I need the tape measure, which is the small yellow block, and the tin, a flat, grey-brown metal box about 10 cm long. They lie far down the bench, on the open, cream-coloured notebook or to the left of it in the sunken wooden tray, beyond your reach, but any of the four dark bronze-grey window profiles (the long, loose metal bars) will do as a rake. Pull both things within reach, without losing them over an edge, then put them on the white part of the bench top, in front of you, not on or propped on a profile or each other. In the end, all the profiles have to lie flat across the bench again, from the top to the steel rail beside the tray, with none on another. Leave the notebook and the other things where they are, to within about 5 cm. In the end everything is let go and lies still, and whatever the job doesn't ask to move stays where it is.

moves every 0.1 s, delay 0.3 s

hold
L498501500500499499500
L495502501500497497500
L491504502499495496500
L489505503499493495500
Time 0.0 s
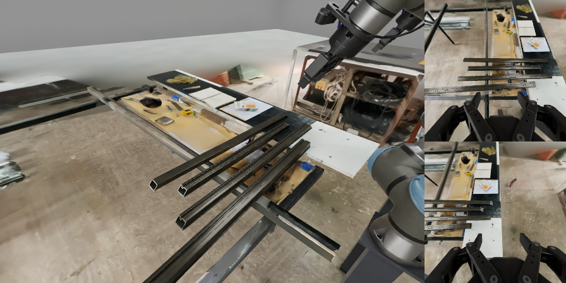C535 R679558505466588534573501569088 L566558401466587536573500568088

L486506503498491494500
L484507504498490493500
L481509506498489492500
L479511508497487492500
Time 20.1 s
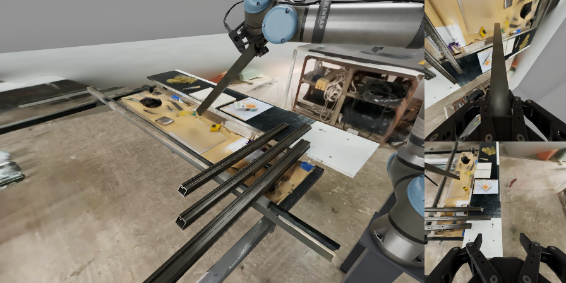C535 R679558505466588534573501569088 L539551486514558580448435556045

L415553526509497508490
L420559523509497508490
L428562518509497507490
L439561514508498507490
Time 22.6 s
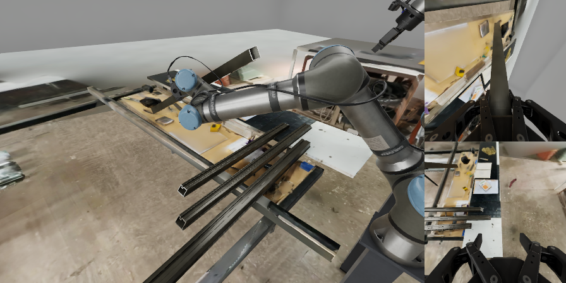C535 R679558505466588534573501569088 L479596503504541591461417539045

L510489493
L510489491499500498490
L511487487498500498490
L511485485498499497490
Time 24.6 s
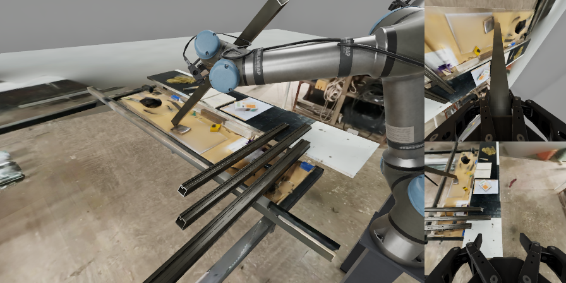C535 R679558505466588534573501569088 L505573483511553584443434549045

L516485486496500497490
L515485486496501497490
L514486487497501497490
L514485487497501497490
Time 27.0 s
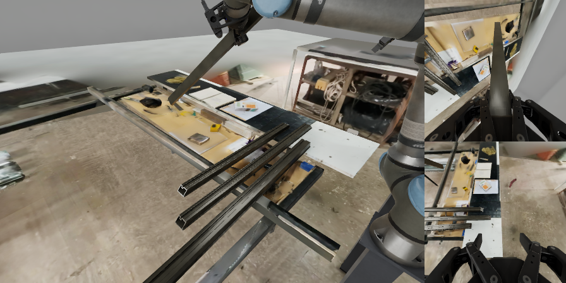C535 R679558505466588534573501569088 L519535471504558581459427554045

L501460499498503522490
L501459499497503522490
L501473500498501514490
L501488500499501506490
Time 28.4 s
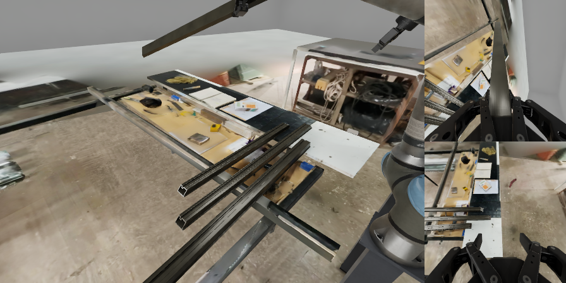C535 R679558505466588534573501569088 L518516472485560579497420560045

L484591532487495506490
L488599534486494507490
L494604534486493508490
L501605532486492509490
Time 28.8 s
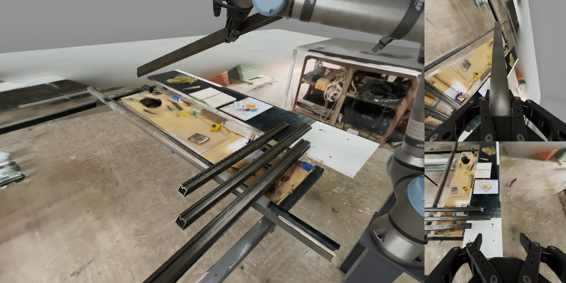C535 R679558505466588534573501569088 L511541481478569569498429570045

L509604529487491511490
L516600524488491512490
L524595518490491513490
L529587511491491513490
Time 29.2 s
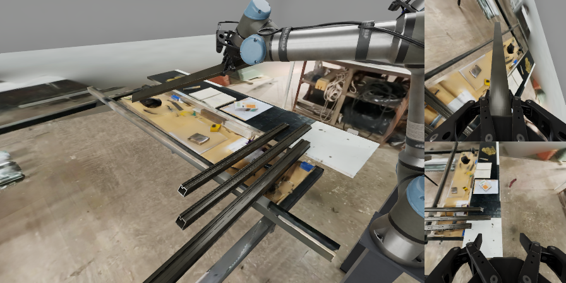C535 R679558505466588534573501569088 L510578493464576553498442581045

L535578505493491513490
L537567499494491513490
L538557494495492512490
L536547490496493512490
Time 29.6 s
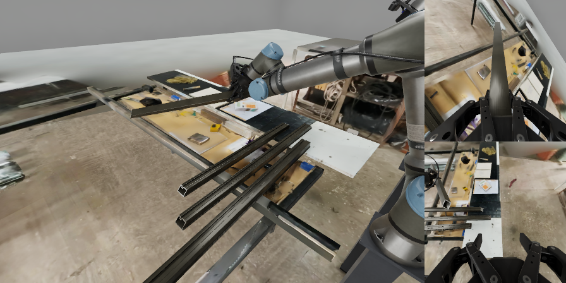C535 R679558505466588534573501569088 L518612499446574539497452588045

L533538488497494510490
L528529487498495509490
L522520489499496506490
L514512492499497504490
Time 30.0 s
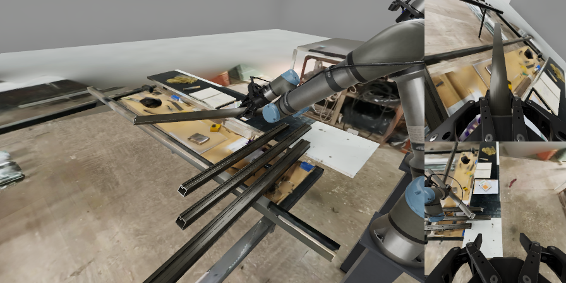C535 R679558505466588534573501569088 L532632497431567528495457590045

L506506496
L502502498
hold
hold
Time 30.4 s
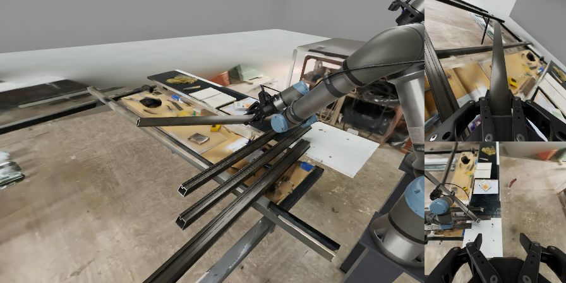C535 R679558505466588534573501569088 L539639494425562524494458590045

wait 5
L500502500499497500490
L500504500497495499490
L499508500493489499490
L499511499490485498490
L500513498488482498490
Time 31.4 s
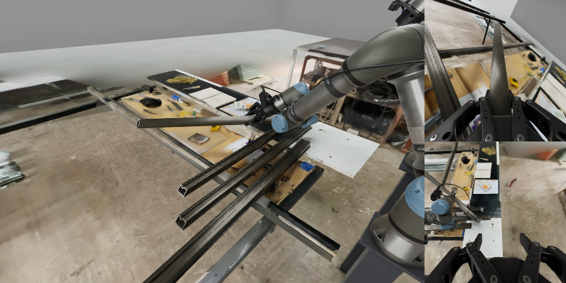C535 R679558505466588534573501569088 L539639493424562521492459591045

L500513498489482497490
L500513498489482496490
L500512499489482496490
L501513499489483495490
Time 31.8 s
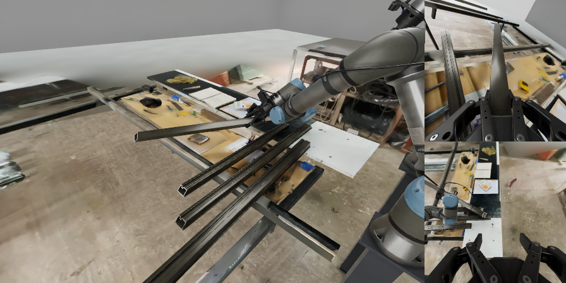C535 R679558505466588534573501569088 L539643492424565499474471592045

L501513499489483495490
L501513498490483494490
L500513498491483494490
L500514499494487495490
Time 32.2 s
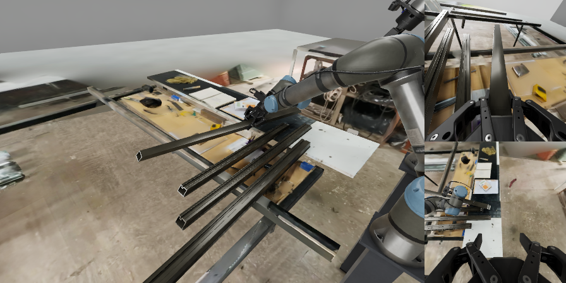C535 R679558505466588534573501569088 L539648492431567473452486587045

L499515499496491496490
L500511499498496498490
L499510499
L499510499
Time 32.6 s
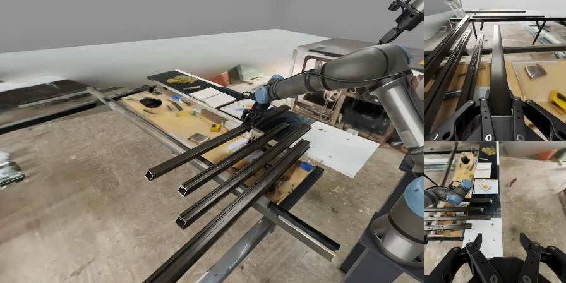C535 R679558505466588534573501569088 L540652492443568454436498577045

L499511499
L500509499
L499508499
L499508499
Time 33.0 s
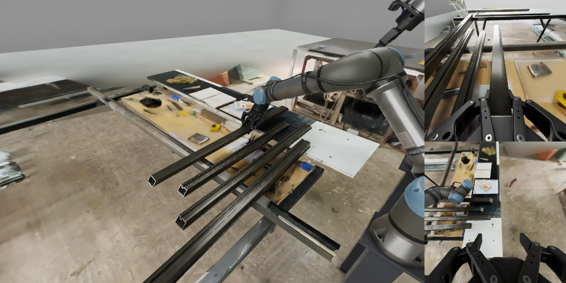C535 R679558505466588534573501569088 L540655492445568452434499575045

L499508499
L500508498
L500507499
L500507499
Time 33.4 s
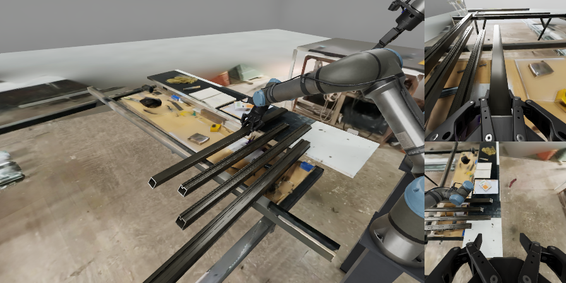C535 R679558505466588534573501569088 L540658492445568452434499575045

L499506499
L499505499
L499505499
L499505499
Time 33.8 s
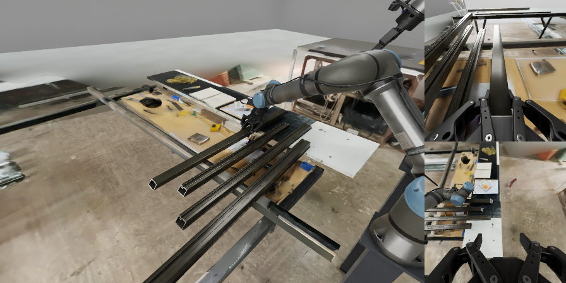C535 R679558505466588534573501569088 L540660491445568452434499575045

L499505499
L499504499
L499504499
L499504499
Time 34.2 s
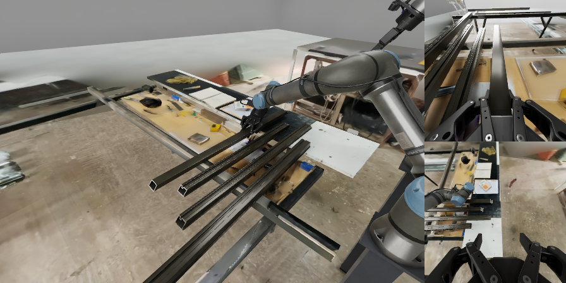C535 R679558505466588534573501569088 L540661491445568452434499575045

L500505499
L500505499
L500505499
L500505499
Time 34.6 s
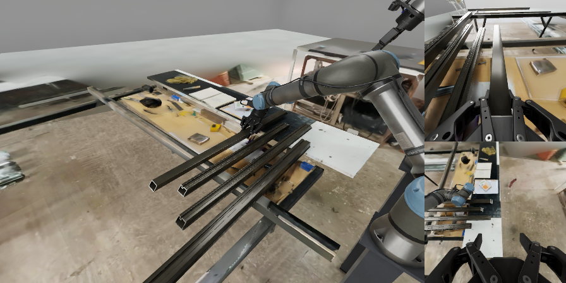C535 R679558505466588534573501569088 L540662492445568452434499575045

L500505499
L500505499
L500505499
L500504499
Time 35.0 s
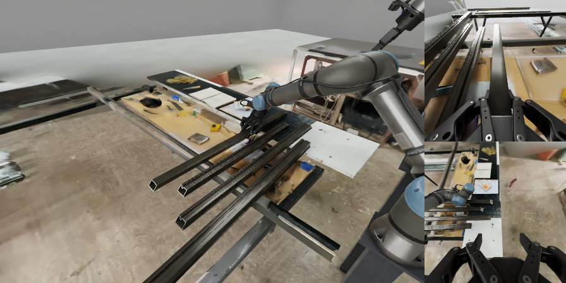C535 R679558505466588534573501569088 L540663492445568452434499575045

L500503499
L500503499
L500503499
L500502499
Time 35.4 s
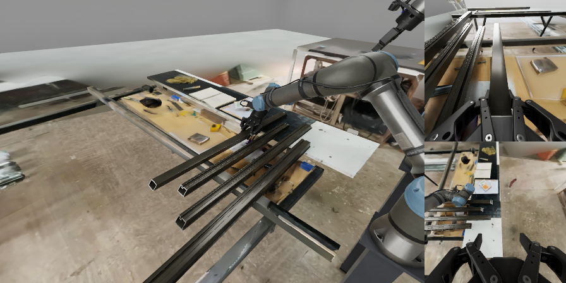C535 R679558505466588534573501569088 L540664492445568452434499575045

hold
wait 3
L500500500500500500520
L500500500500500500520
L500499500500500500520
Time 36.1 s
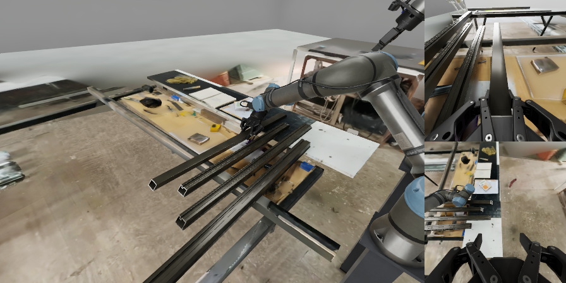C535 R679558505466588534573501569088 L540664491445568452434500575045

L500499500500500500516
L500489500
L500478500
L499462500500500500523
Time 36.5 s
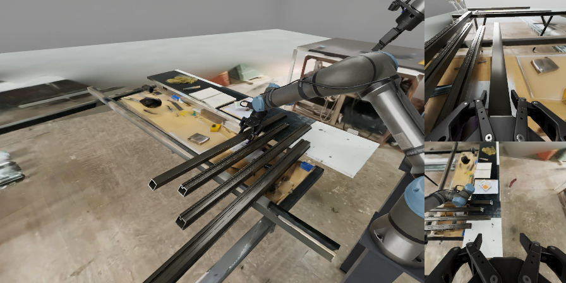C535 R679558505466588534573501569088 L540664491445568452434500575063

L499453501500500500523
L499449501500500500522
L500449502501500500510
L500467501
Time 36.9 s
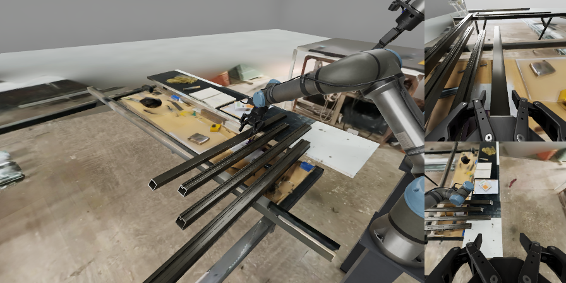C535 R679558505466588534573501569088 L540656491445568451434501575071

L500484501
L499497500
L500497501
L500497501
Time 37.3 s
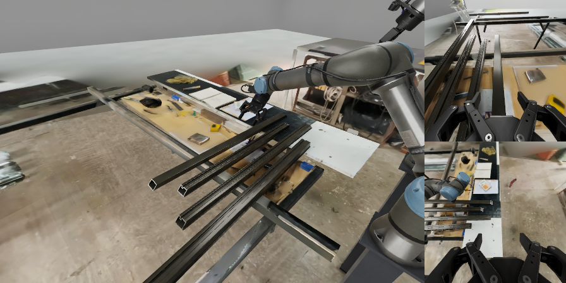C535 R679558505466588534573501569088 L540642491445568451434500575088

L500497501
L500498501
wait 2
L499501503
L494505509500502497500
L487513518500505493500
L480522527501508489500
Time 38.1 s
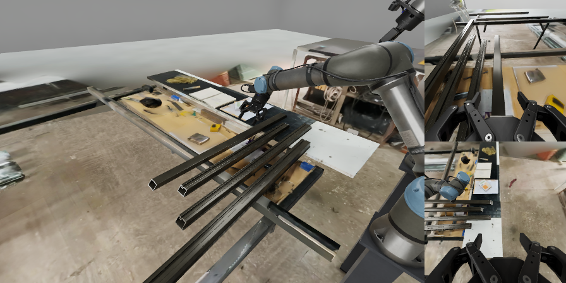C535 R679558505466588534573501569088 L540641491445568452434500575088

L474527534502511487500
L470531540503513486500
L466534543504516485500
L463535546505518485500
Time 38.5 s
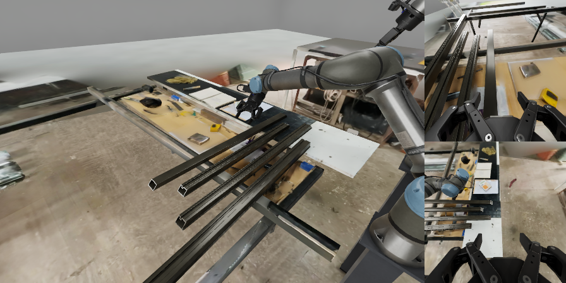C535 R679558505466588534573501569088 L535645499448574457440505580088

L461534545506521486500
L462532544506522488500
L463530540506522490500
L466527535506521493500
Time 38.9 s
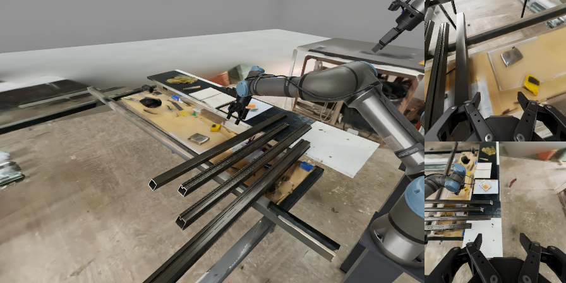C535 R679558505466588534573501569088 L522656516456585472459509591088

L470524529505519495500
L476519523504516496500
L481515517503512497500
L488511509502508498500
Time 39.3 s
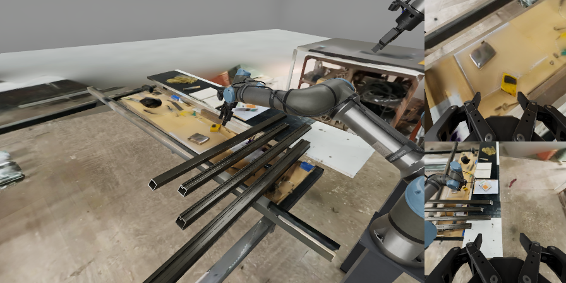C535 R679558505466588534573501569088 L509665531460591491487504599088

L495508503501504500500
L499505500
L500505498
hold
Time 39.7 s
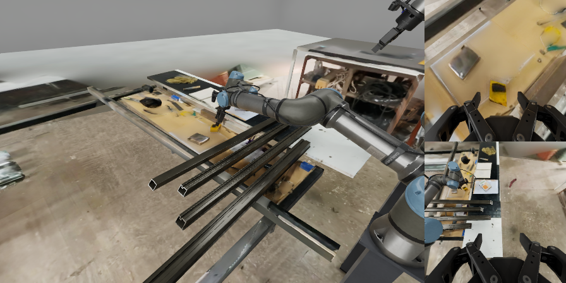C535 R679558505466588534573501569088 L503668537463593501501500600088

hold
hold
L499503499500501500482
L498506499500503500482
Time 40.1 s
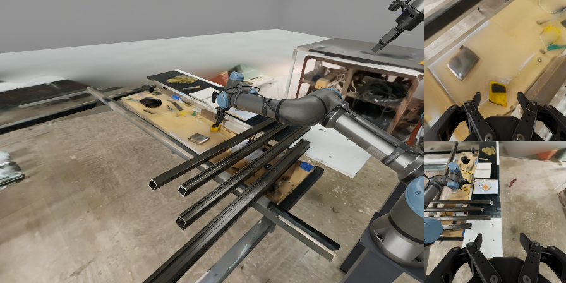C535 R679558505466588534573501569088 L503669537462593501502500600088

L498507499500503499483
L498506499
L499506499
L499508499
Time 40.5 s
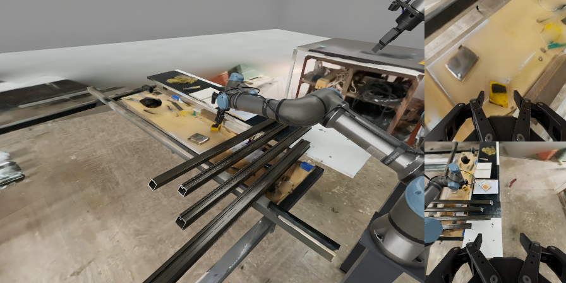C535 R679558505466588534573501569088 L502671537462593502504500600071

L500509498
L500509499
L500508499
L499506500
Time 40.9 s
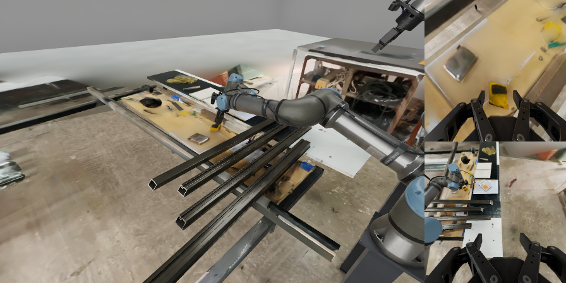C535 R679558505466588534573501569088 L502672537463593502505500600070

L500507499
L500507499
L500507499
L500506499
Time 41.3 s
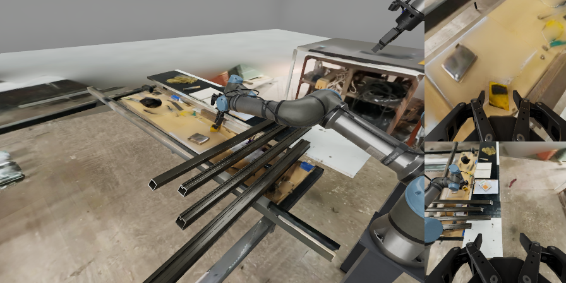C535 R679558505466588534573501569088 L502673537463593502505500600070

L500506499
L500506499
L500506499
L500506500
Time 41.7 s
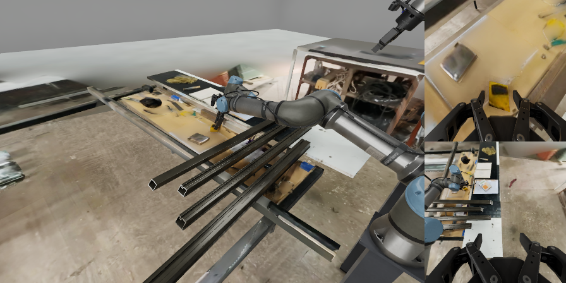C535 R679558505466588534573501569088 L502674537463593502505500600070

L500507499
L500507499
L500507499
L500506499
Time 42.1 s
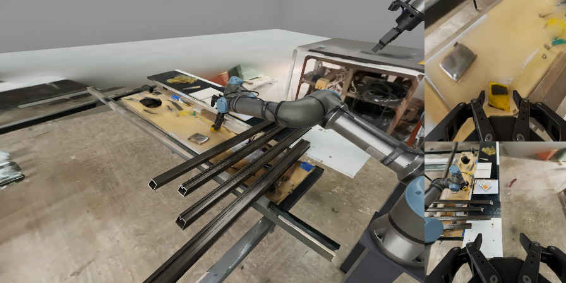C535 R679558505466588534573501569088 L502675537463593502505500600070

L500506499499501500460
L500504499499501500460
L500504499500500500460
L500503500500500500460
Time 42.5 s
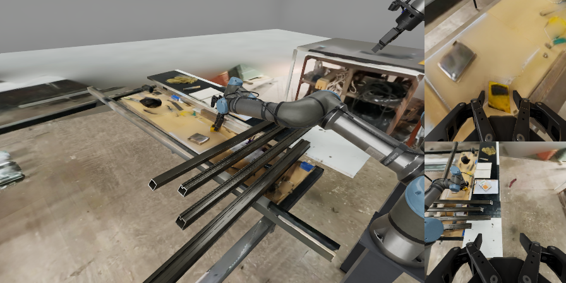C535 R679558505466588534573501569088 L502676537463593502505500600070

L501503500500500500460
L501504499499500499460
L501504499500500500460
L501503499
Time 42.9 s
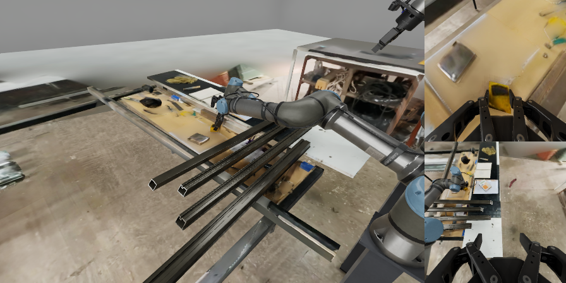C535 R679558505466588534573501569088 L502676537462593502506500600048

L501503499
L501503499
L501503499
L501503499
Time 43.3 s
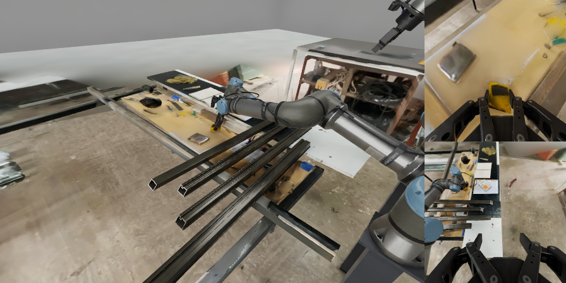C535 R679558505466588534573501569088 L502676537462592503506500600048

L501503499
L501503499
L501503499
L501503499
L501503499
L501503499
L501503499
L501492499
L501481499
L500463500
L499452501
L499445501
L499446501
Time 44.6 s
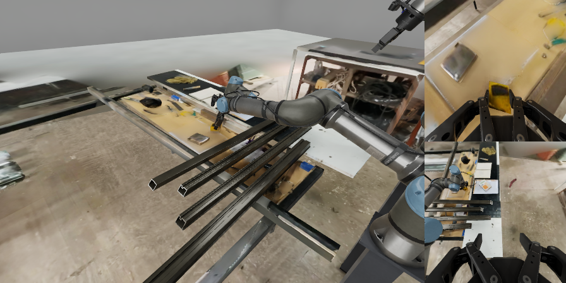C535 R679558505466588534573501569088 L502673536463593502506500600048

L499445501
L499446501
L500465500
L500484500
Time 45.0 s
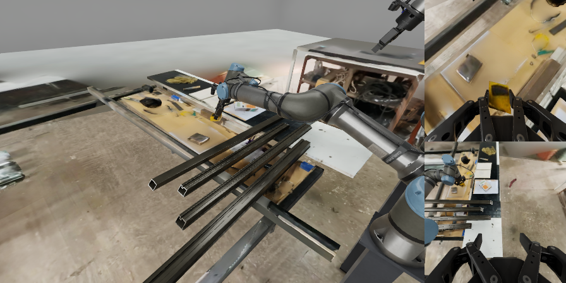C535 R679558505466588534573501569088 L502655536463593502506500600048

hold
L499498501
L499498501
hold
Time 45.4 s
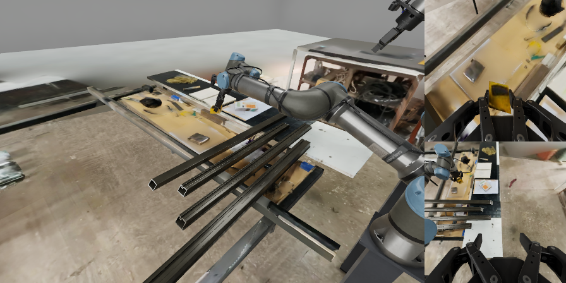C535 R679558505466588534573501569088 L502644536463593502506500600048

L501503499
L500503499
hold
L499497501
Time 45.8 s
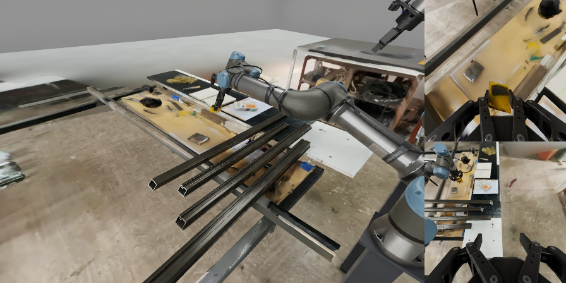C535 R679558505466588534573501569088 L502643537462593502506500600048

hold
hold
hold
hold
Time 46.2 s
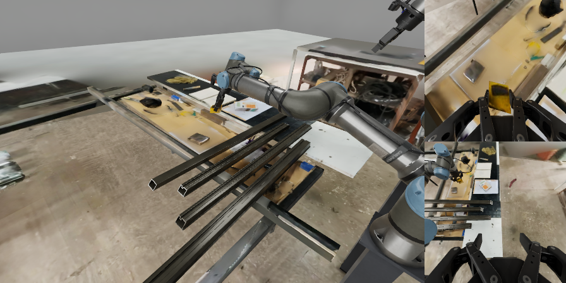C535 R679558505466588534573501569088 L502643537462593502506500600048

L503501500
L510500502500498499490
L521498504500497498490
L533493508501495498490
L544493508501494498490
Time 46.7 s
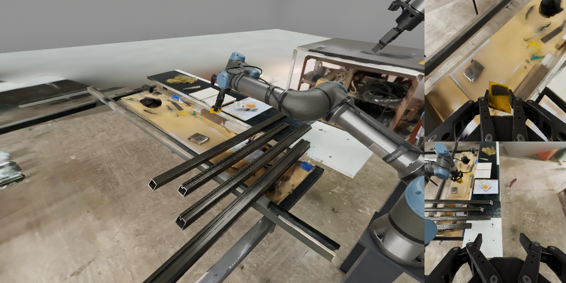C535 R679558505466588534573501569088 L502644536463593502506500600048

L554493507502492498490
L563492504502491498490
L572492500502490498490
L580493496501489497490
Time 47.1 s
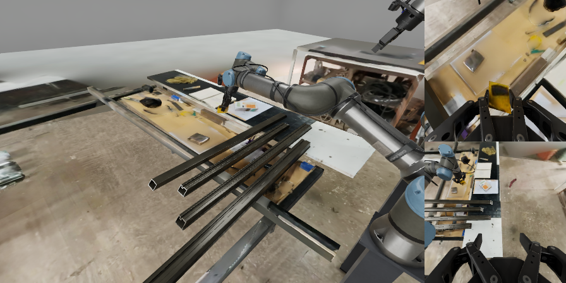C535 R679558505466588534573501569088 L515644538466594500499500600048

L586494489501488497490
L591495481501487497490
L595495472501487498490
L597496464500486499490
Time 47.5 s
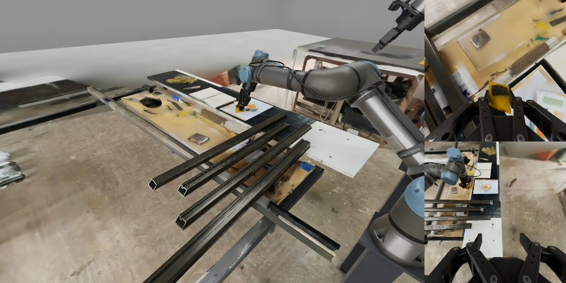C535 R679558505466588534573501569088 L542643537469595496485499599048

L597498455500486499490
L595500447499485500490
L593502439499486500490
L588504432499486501490
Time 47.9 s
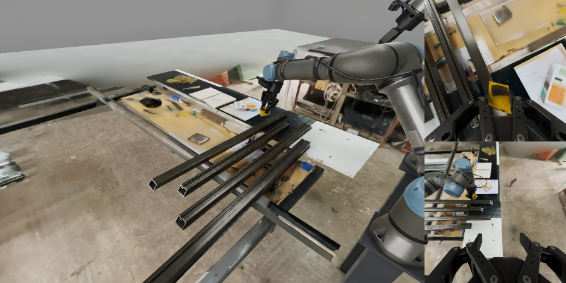C535 R679558505466588534573501569088 L577643526473596491468500595048

L582505426499486502490
L575506422499486502490
L568507421498487502490
L560509421499488502490
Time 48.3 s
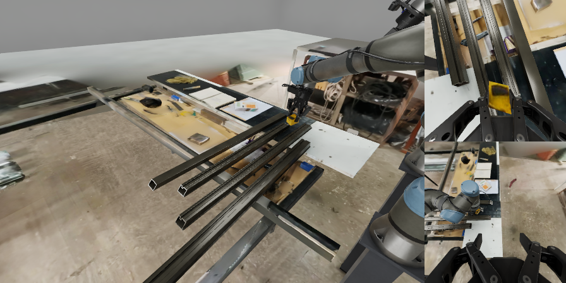C535 R679558505466588534573501569088 L611645502475596484451502587047

L552509423499489503490
L543509427499490504490
L535508434499492503490
L528508443499493503490
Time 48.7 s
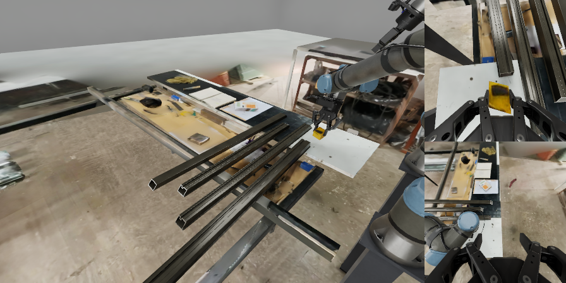C535 R679558505466588534573501569088 L635649473476594478437502578047

L522506453500494502490
L515505466500496502490
L509502480
L504500492
